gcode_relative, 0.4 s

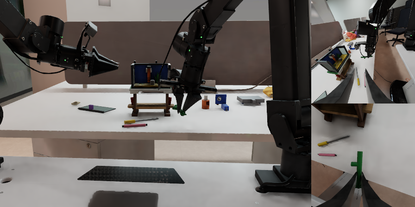R 321 -98 58, 24 23 -94, 24 -95 -17, 10. L 287 93 189, 30 -93 -21, -94 -26 -22, 24. Camera -474 -85 264, 97 8 -23, 8 -100 0

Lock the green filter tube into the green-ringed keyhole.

T1 G91 G1 X-17.4 Y39.5 Z27.5 A12.6 B-19.1 C26.5 S0.0
T2 G91 G1 X-14.9 Y-22.1 Z-3.6 A0.7 B-1.4 C-6.5 S22.8
